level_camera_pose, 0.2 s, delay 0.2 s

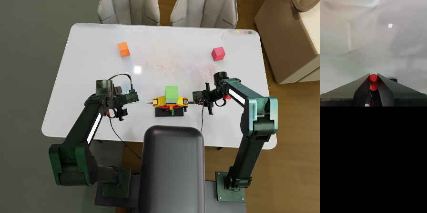R 211 893 343, -42 91 2, 1 2 -100, 12. L -189 797 312, 20 91 37, -24 -32 92, 63. Camera 949, -1 94 34, 100 1 0
R553723336458591502501502400012 L453699328520591537476468592063

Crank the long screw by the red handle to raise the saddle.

R553722327458591500501501400000 L453699328520591537475468592064
